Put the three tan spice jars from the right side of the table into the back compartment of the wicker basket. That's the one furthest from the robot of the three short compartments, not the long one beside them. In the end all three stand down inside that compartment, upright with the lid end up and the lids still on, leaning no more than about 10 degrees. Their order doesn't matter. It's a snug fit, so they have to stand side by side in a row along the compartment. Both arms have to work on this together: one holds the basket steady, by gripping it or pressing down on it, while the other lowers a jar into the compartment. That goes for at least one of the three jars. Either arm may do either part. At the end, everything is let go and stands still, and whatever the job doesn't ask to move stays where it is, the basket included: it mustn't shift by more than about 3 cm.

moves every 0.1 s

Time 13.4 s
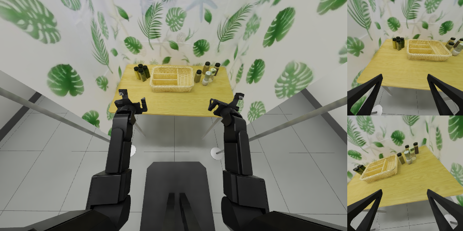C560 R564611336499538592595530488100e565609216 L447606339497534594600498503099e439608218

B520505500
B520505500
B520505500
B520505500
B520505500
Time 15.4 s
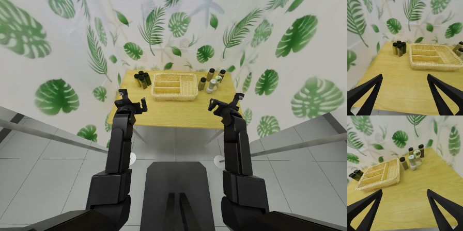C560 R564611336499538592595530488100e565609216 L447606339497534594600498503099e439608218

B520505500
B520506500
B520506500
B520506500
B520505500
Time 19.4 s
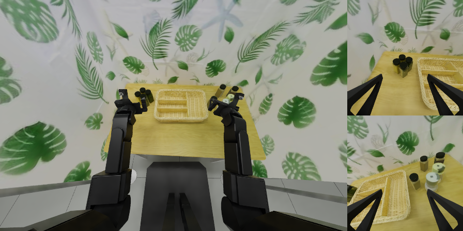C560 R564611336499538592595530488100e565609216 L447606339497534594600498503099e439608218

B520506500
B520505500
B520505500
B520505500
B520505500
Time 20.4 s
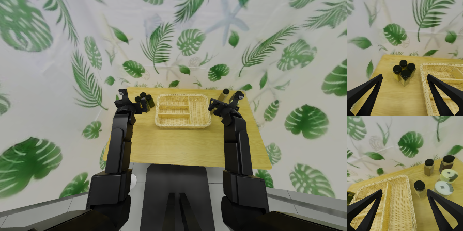C560 R564611336499538592595530488100e565609216 L447606339497534594600498503099e439608218

B520506500
B520506500
B520506500
B520505500
B520505500
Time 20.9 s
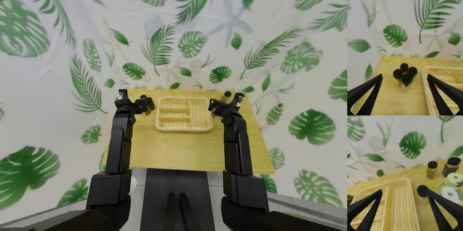C560 R564611336499538592595530488100e565609216 L447606339497534594600498503099e439608218

B520505500
B520505500
B520505500
B515504500
B510503500
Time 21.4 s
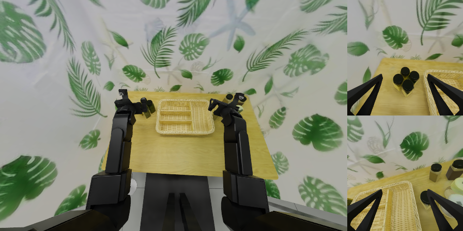C560 R564611336499538592595530488100e565609215 L447606339497534594600498503099e439608218

B505502500
hold
hold
hold
R503501500498495498500 L505502494498500500500
R505503500496490495500 L510506488495500500500
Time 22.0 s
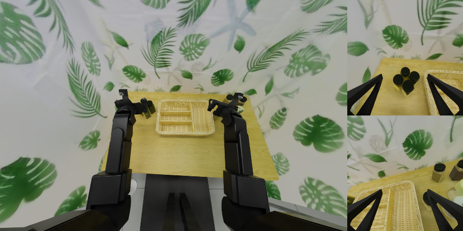C560 R562611336496539592595531491100e565609216 L447606339497535594600498503099e439608218

R513504500494487492500 L517509479493500500487
R515505502493485491500 L524514473491501500487
R515507502494485490495 L530518466488502500479
R515508504494485490495 L532519463487502500487
R514507505493485491500 L535518461487501499480
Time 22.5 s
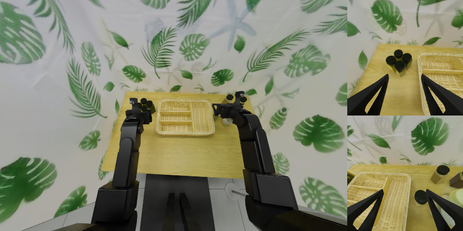C560 R567614334477551582597517517094e587604218 L458616324496554584600501504069e446608209

R514506506493485491500 L535519461486501499487
R515506506493485491500 L532515466488502499483e506496482
R515507505493485491500 L526513470490501499491e498496486
R517508505493486490494 L520510477493502501490
R516508505493486490494 L513509481494502502495
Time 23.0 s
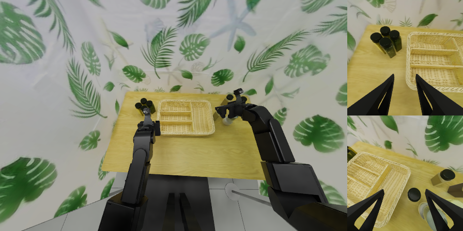C560 R570617333464563569591507541092e603597225 L471624310498568573600499503047e452607202

R514508505493486491495 L507504489497501501500
R515509506493486491500 L504499495e487499502
R514510506493486492500 L502498497e484499504
R515511506493488492500 L501498499500503501500
R514516507496494494500 L497498500
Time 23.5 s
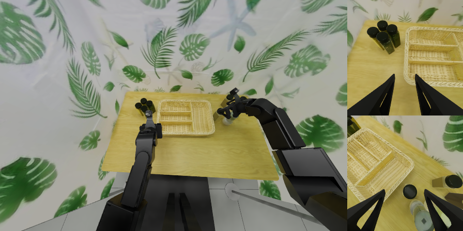C560 R574622334457575550577501564087e614588235 L473626307498571570600500503044e449607201

R511521507 L498498500
R509517504 L497498500
R505507503 L498499500e489499504
R503500504 Le491499504
R503499504 L500498501
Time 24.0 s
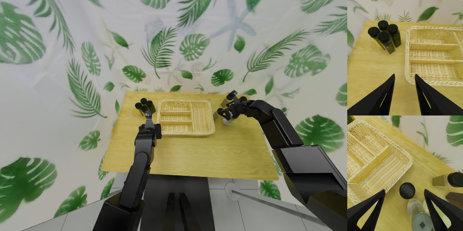C560 R576627334458577549576501565087e615588236 L472626306498571570600501503044e447607201

R502499504 L501497502
R502499504 L501498502
R502499504 L501498501
R502499502
hold
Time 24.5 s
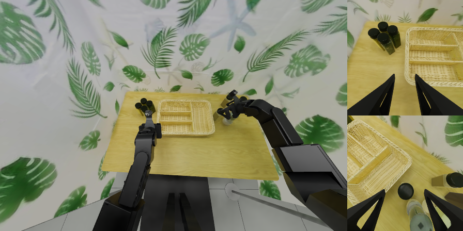C560 R576627335458577549577501564087e615588237 L472625307498571571600501502044e447607202

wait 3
R500505502 L500506505
R501511503 L501512510
R500515503 L501522516
R498516502 L501529518
R495510501 L499523511e494501514
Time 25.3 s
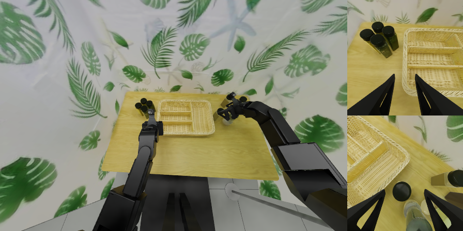C560 R578632336460577549577499564087e615588238 L473631313499570572600500502044e446608207

R493510501 L499521508e493500512
R492511503 L500520508
R493509502 L498519505
R493504500 L497517503
R495500501 L497516502
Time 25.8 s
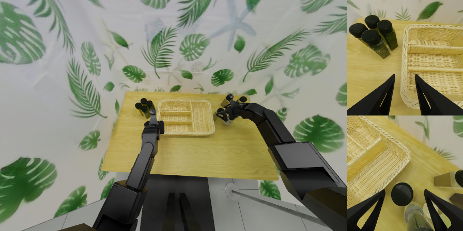C560 R577636336460577549577500564087e613588239 L474637317499570572600499502044e446608211

R495499501 L497516503
R495499501 L497513501
R495499501 L497511501e493499504
R496499501 L497510501e492499505
R497499500 L496511502
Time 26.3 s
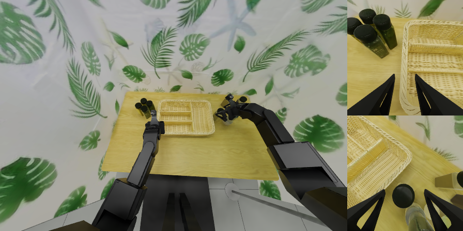C560 R576636337459577549577500564087e613589239 L474641318499570572600499502044e444609213

L497512501
L498512500
L497509500
L497505499
L497503500
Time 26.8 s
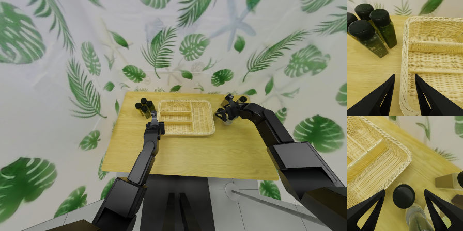C560 R576636337459577549577500564087e613589239 L474644318499570571600500502044e444609214

L497503500
L497503500
L497503499
L497502499
L498501500
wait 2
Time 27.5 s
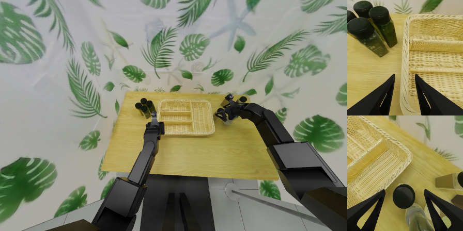C560 R576636337459577549577500564087e613589239 L474645318498571571600500502044e444609214

hold
R500500500500501500460 L499499500501501500465
R500500500500501500460 L499499500500501500465
R500500499500500500462 L499500499499500500478
R501499499500500500482 L501499500500500500495
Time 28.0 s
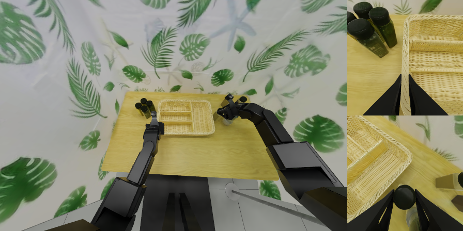C560 R576636337459577549577501564045e612589239 L473645318499570571600500501014e443608214

R502500499500500500490 L501499500500500500495
R502499499500500500490 L501499500500500500495
R502499500500500500490 L500499500500500500504
R502499500
R502499500
R502499500
R501498500
hold
R501490503
R501482506502500500490
R501469508504500500490
R500455511505500499490
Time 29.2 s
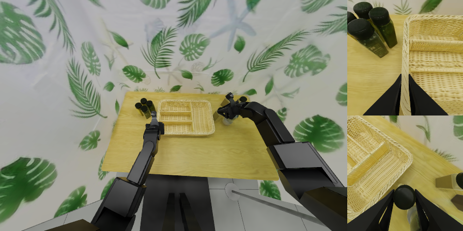C560 R575632337458577548577502564044e613589239 L473645318499570571600500501014e443608214

R502447510505499499490
R503444510505499499490
R500445510505500498490
R493447509505499499490
R472460510504499500490
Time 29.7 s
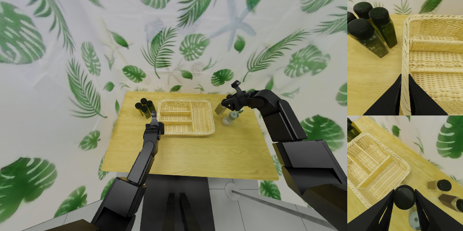C560 R574615338458577549577501564044e615587241 L473645318499570571600500501014e443608214

R457473512504499500490
R437486510503497501490
R427492508502496502490
R431492509502497502490
R436489511503498502490
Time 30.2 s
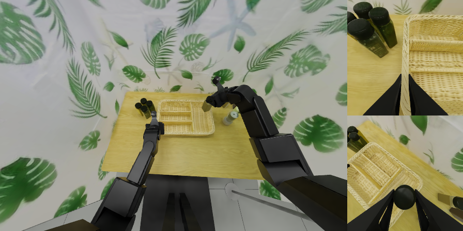C560 R551612342460578549578500563044e601594249 L473645318499570571600500501014e443608214

R435488511502498502490
R433490509502498502490
R433490510502498502490
R435493509
R437495510
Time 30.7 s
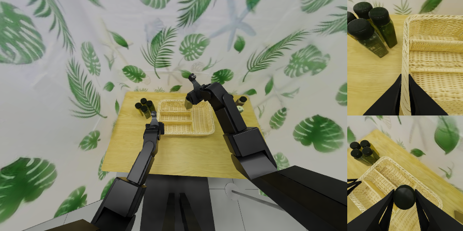C560 R520611346460577550577499563044e580599259 L473645318499570571600500501014e443608214

R438497509e460498524
R438498509e461495524
R440497509499499500490
R446496508
R451495507
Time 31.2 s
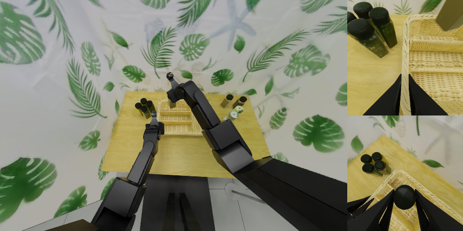C560 R494612350459577549577501563044e562599267 L473645318499570571600500501014e443608214

R465496506e483490518
R473497505e490489518
R485495504
R493495503
R494493502
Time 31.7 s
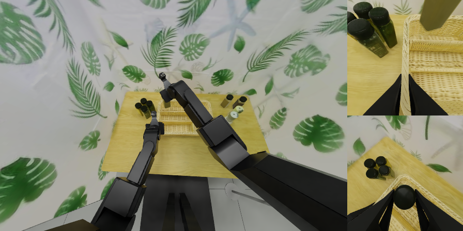C560 R487613351460578549577500563044e558596272 L473645318499570571600500501014e443608214

R495493503
R495493503
R494493502
R495494500
R497497500
hold
